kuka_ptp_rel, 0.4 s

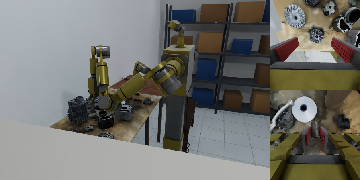R joints -58 107 -162 92 4 -124 -76, 443 -138 90, 31 -21 -93, -54 -84 1, 24. L joints -139 -72 115 -115 -59 143 -57, 413 430 243, 0 -1 -100, 1 -100 1, 83. Camera -236 1391 773, 36 -87 -34, -93 -38 0

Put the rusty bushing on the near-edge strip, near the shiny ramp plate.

R: PTP_REL {A1 -15.31, A2 0.46, A3 -3.72, A4 18.12, A5 -7.84, A6 -6.80, A7 -11.91}
R: GRIP(9.3)
